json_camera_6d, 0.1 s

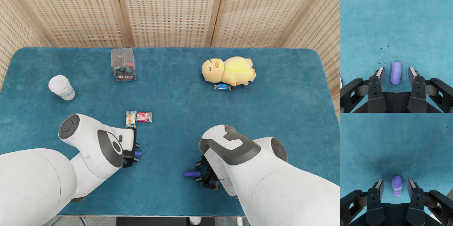R 108 213 807, -48 37 79, -1 90 -43, 42. L -131 148 837, 36 35 86, -2 93 -37, 42. Camera 858, -2 -36 -93
{"right": {"position": [0.108, 0.213, 0.807], "rotation": [0.875, 0.218, 0.432, -0.012, 0.902, -0.431], "gripper": 0.042}, "left": {"position": [-0.131, 0.148, 0.837], "rotation": [0.933, -0.119, -0.339, -0.016, 0.929, -0.370], "gripper": 0.042}}

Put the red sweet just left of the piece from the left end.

{"right": {"position": [0.120, 0.206, 0.788], "rotation": [0.875, 0.222, 0.430, -0.016, 0.901, -0.433], "gripper": 0.043}, "left": {"position": [-0.131, 0.140, 0.820], "rotation": [0.933, -0.121, -0.338, -0.014, 0.929, -0.371], "gripper": 0.042}}
